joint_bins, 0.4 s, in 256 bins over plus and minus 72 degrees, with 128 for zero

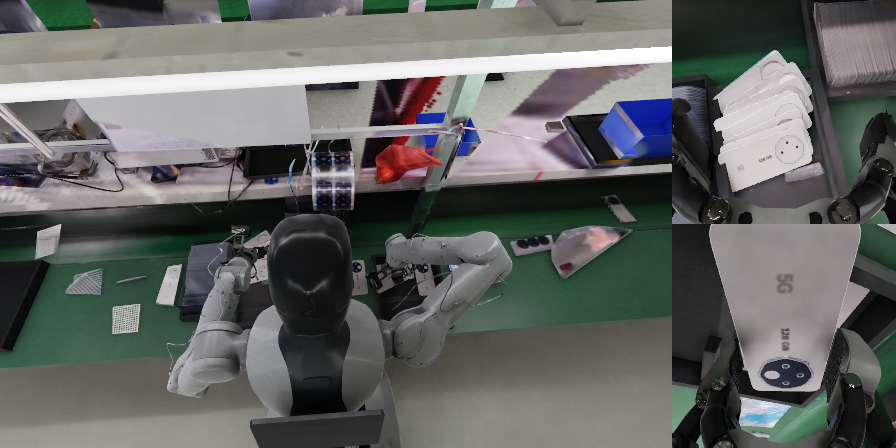R joints 37 -40 -65 -114 -47 -36 30, 328 -294 112, 1 0 -100, 93 37 1, 71. L joints 89 -59 -82 -127 63 17 -56, 458 246 230, 81 -11 -57, -13 -99 0, 120. Camera -179 -50 1368, 53 -2 -85, -7 -100 -2

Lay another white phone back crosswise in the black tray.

126 139 122 130 144 143 138 128 128 128 128 128 128 128 128 255
